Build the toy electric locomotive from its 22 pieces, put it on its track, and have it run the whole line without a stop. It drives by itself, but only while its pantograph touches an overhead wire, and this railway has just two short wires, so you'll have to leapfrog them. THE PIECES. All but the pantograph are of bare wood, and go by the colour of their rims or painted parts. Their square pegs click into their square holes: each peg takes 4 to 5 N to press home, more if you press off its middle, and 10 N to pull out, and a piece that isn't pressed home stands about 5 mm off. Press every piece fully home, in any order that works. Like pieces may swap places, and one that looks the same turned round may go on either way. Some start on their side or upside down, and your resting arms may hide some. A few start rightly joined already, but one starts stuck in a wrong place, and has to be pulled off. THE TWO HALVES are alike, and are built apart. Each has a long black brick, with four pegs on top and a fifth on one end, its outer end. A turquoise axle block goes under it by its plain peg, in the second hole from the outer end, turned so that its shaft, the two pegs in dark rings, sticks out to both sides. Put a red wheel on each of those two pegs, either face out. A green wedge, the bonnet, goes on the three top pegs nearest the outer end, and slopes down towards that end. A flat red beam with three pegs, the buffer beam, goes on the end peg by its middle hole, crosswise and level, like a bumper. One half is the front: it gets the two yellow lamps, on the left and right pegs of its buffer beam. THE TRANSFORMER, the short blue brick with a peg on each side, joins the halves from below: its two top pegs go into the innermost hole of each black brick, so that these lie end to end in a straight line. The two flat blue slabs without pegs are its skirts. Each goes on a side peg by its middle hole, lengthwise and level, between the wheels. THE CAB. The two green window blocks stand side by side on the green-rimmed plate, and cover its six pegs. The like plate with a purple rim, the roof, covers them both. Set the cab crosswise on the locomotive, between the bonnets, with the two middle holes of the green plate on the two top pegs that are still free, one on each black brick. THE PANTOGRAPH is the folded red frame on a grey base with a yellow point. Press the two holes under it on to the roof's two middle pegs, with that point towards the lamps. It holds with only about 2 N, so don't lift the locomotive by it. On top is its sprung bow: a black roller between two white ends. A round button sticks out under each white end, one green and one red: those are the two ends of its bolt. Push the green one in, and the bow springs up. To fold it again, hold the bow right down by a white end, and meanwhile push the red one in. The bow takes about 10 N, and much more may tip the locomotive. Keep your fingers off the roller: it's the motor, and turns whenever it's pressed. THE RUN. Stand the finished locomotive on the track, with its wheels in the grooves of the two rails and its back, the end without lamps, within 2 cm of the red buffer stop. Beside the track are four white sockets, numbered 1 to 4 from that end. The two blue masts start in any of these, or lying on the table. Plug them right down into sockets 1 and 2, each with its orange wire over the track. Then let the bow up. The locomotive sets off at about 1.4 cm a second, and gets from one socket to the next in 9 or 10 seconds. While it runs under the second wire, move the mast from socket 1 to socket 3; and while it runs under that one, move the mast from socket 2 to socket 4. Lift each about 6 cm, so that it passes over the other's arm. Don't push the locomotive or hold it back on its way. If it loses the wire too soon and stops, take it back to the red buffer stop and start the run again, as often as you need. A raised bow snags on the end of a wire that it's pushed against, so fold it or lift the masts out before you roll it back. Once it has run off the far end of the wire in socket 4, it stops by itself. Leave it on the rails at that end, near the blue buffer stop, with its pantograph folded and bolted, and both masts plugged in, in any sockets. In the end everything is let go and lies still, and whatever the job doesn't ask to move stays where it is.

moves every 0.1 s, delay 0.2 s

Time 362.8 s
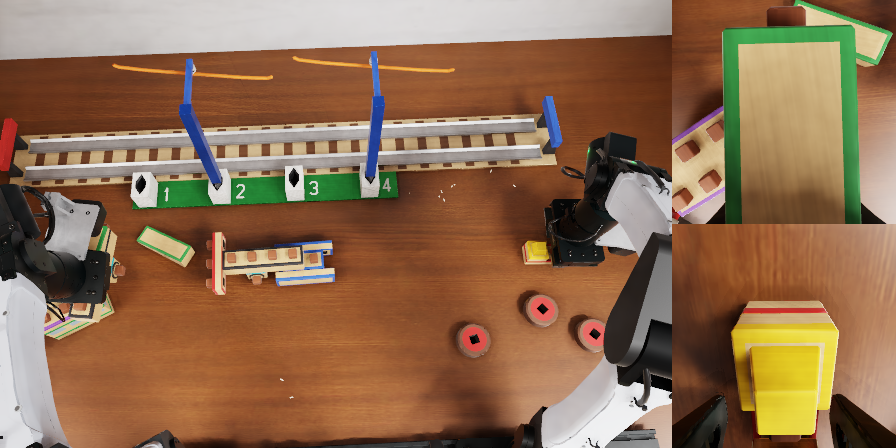C569 R591721326500600501499501400051 L415688308499596528600503493031

R499502499
hold
hold
R500501500500500499460
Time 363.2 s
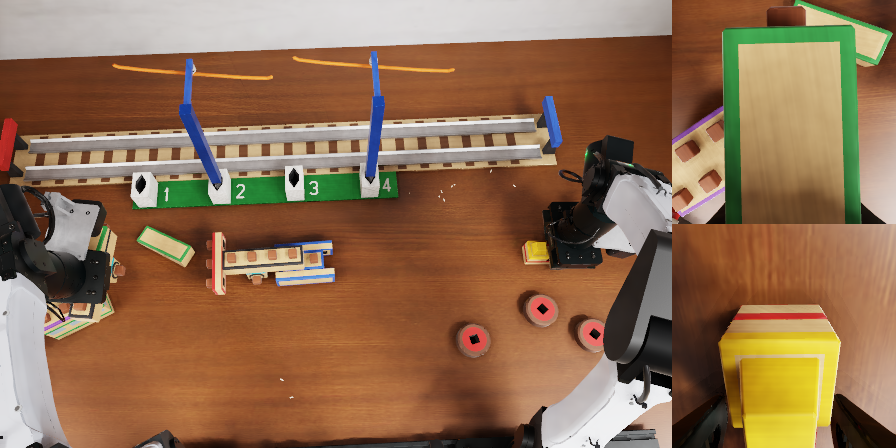C569 R591722326500600500499500400051 L415688308499596528600503493031

R500501500500500499460
R499501499500500500470
R499500499500500500471
R499500499500500500471
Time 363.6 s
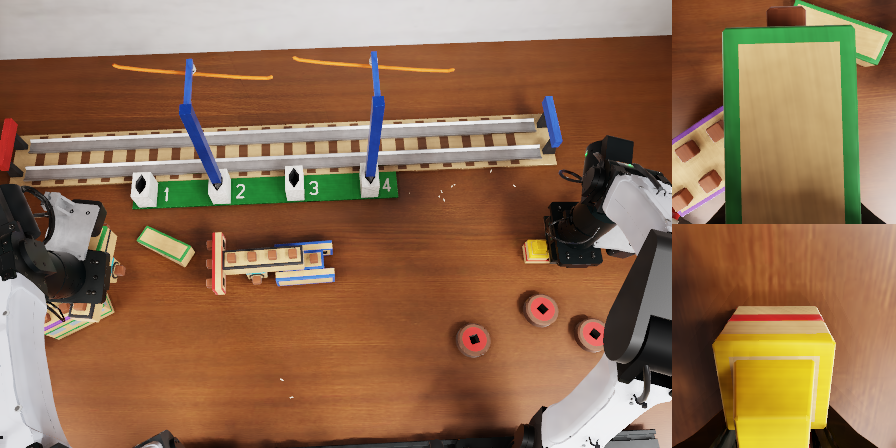C569 R591723326500600500499500400030 L415688308499596528600503493031

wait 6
R499497499 L502499502
R499494500501500500490 L504498503501501499490
R499487500502500499490 L509495505503502499490
R500480500503500499490 L513493508505504498490
R500470503503499499490 L519489511508505497490
R500461506502499499490 L526488513509507496490
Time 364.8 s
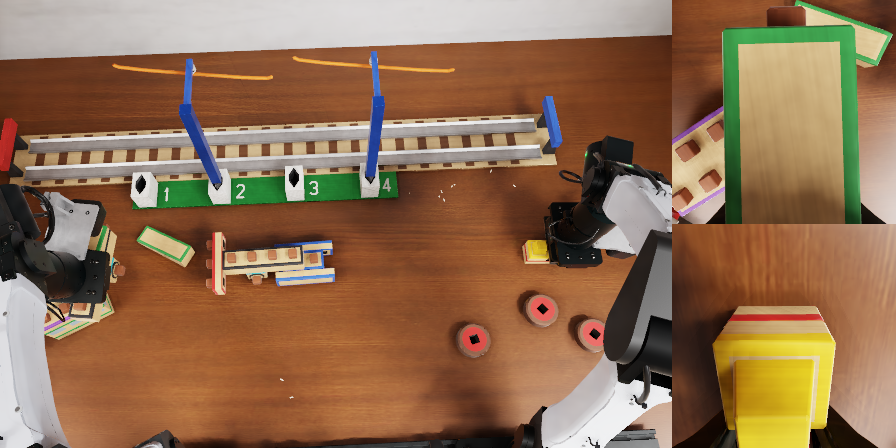C569 R591722325500600500499500400030 L415688308499596529600503493031

R496455517506495498490 L534484514511509494490
R491451530512491497490 L540481515512510493490
R492459527512491498490 L531486511509508494490
R483456528513486498490 L537483510510509492490
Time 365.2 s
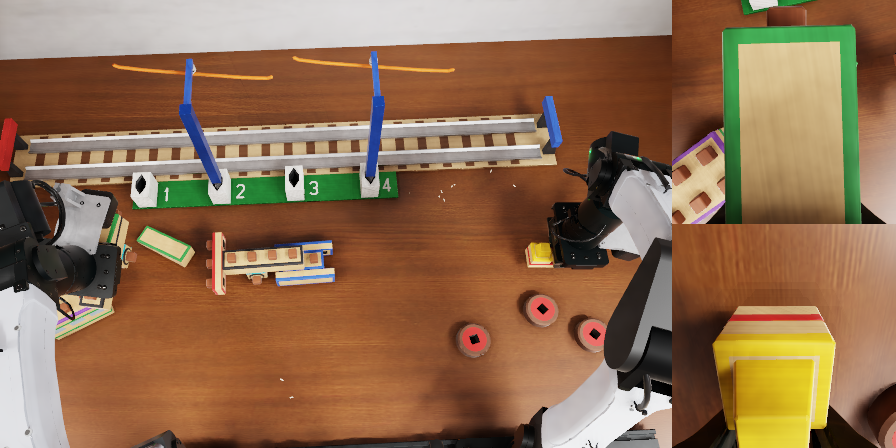C569 R590716323499600496499496400030 L422683312502592539599503487031

R476452528514482498490 L545480510512512491490
R467443531518477498490 L555473509515515489490
R463437532520475498490 L558469507516516487490
R461435527519474499490 L559469502515517486490
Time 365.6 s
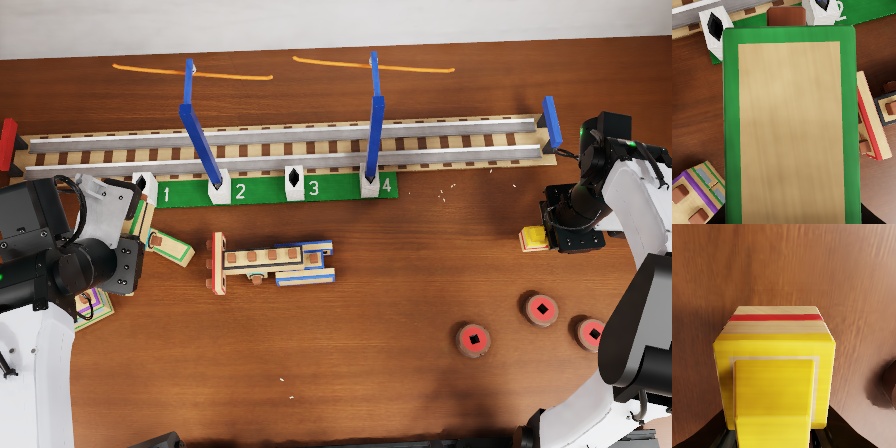C569 R585708329501600504511503401030 L432677315511586550597501477031

R458436523519474500490 L559470498514518486490
R460439518518475501490 L552475494511516487490
R462442514517477501490 L545478492508515488490
R466448511515480501490 L537484492506512490490
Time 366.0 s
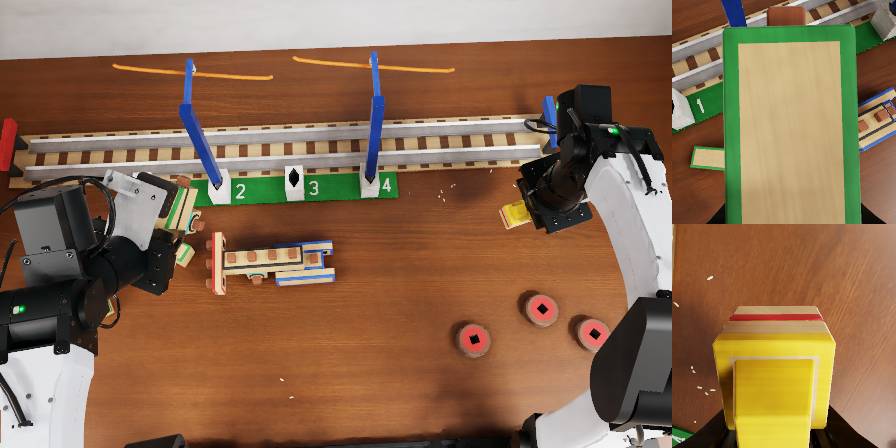C569 R574694335501598518534517407030 L448666316528573562592498461031

R466448508515480501490 L534487496506512491490
R465446505515480501490 L533490499506512491490
R467447504515481502490 L531492500505512492490
R466445502516480502490 L532498505506513491490
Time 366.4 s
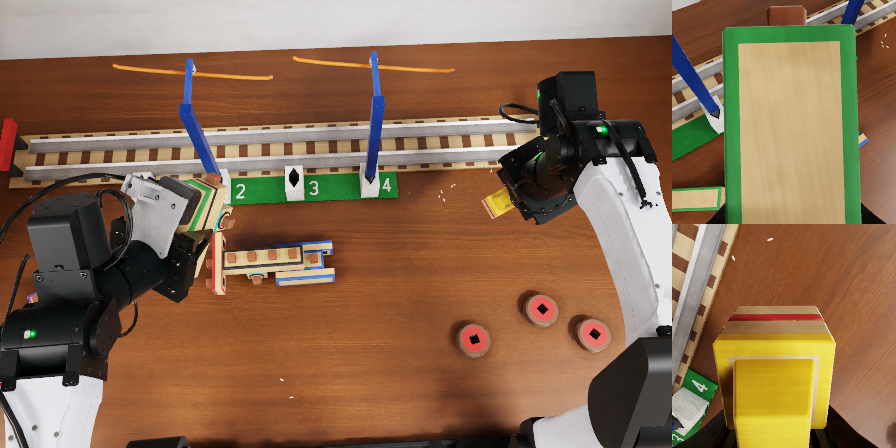C569 R565684336498596527550524417030 L458660314541564565587495450031

R465445499516480502490 L533500510508514491490
R466446497515480502490 L532504510506514492490
R464447493514479502490 L534511512505516492490
R462449490514478502490 L536517516506517492490
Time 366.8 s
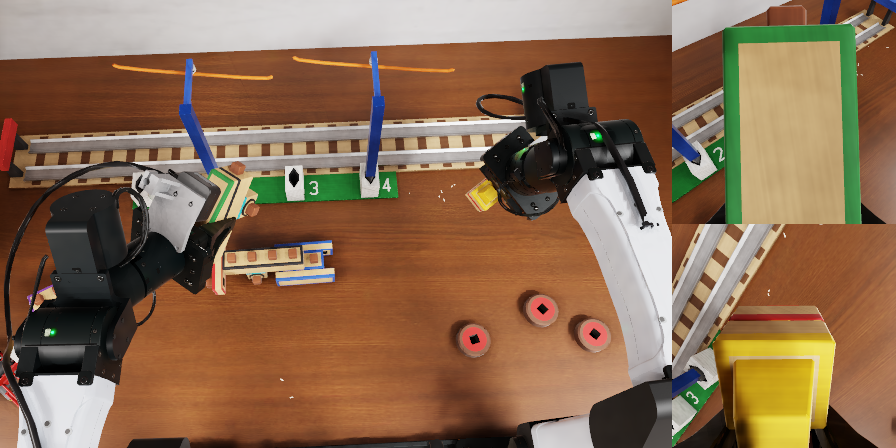C569 R556674336494593536563532429030 L466658318552553567581497441031

R465455490512479502490 L532519512504515493490
R464459486511477502490 L533525508505516493490
R461463482510475501490 L535526509508517493490
R467468485509479502490 L529524504504514495490
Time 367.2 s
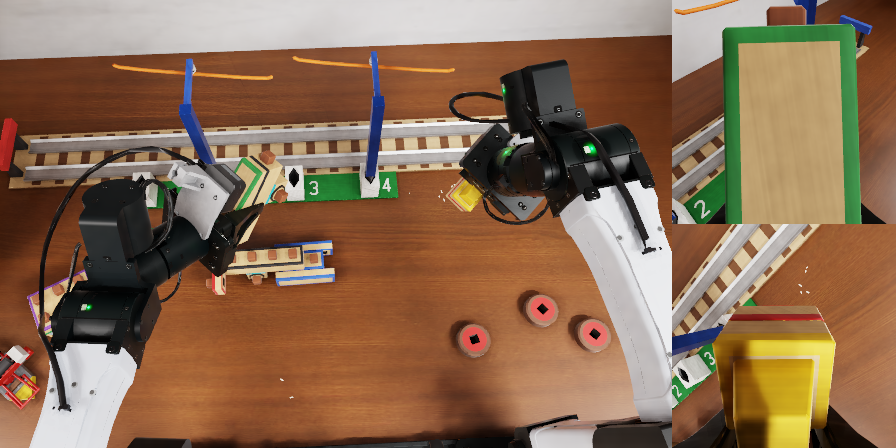C569 R547666333487590541574536443030 L474661325563541566572500431031

R465470482508478502490 L530529497503516495490
R464472478507476501490 L533526494508517494490
R469473482506479501490 L528524492504515496490
R469473480506478502490 L528530484502516496490
